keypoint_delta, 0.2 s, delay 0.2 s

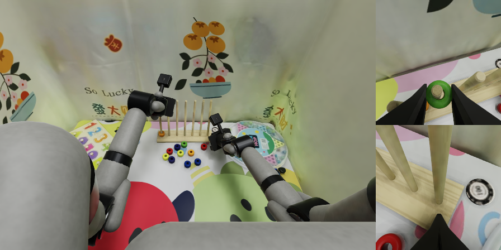R 111 644 551, -36 65 67, 88 0 47, 0. L -76 479 576, 23 65 73, 95 1 -31, 27. Base. Camera 667, 0 71 70, 100 -1 0

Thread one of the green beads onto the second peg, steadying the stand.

R500500500 L504530490488474527494474518 B500500500
